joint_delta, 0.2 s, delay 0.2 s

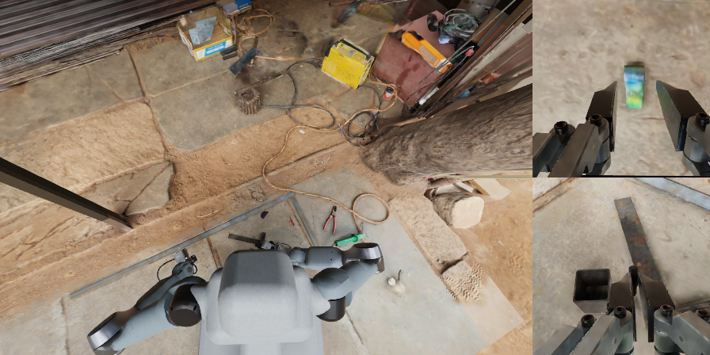R joints -33 44 -73 96 36 2 12, 248 19 82, 32 70 -64, 91 -42 0, 7. L joints 103 -33 -12 -105 -88 5 -40, 188 409 51, 30 17 -94, 48 -88 0, 30. Camera 39 -10 1528, 41 -2 -91, -3 -100 1

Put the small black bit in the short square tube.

R468552491484486483548493 L500500500500500500500501
